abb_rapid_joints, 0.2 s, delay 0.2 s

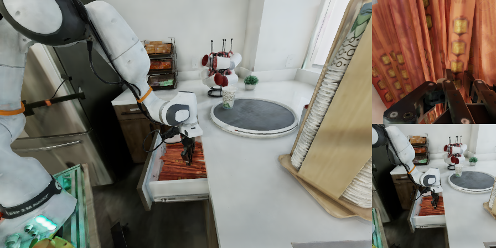R joints -9 32 2 -121 -18 145 65, 531 -88 -115, -14 -14 -98, 83 52 -20, 21. Camera 251 -514 400, 48 72 -50, 81 -58 -8
MoveAbsJ [-9.0,32.0,1.8,-120.6,-17.7,145.0,65.1], vmax, fine, tool0;
g_MoveTo 20.5;

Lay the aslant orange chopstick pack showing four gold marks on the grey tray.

MoveAbsJ [-9.4,27.4,2.2,-122.1,-15.5,141.1,67.3], vmax, fine, tool0;
g_MoveTo 0.0;
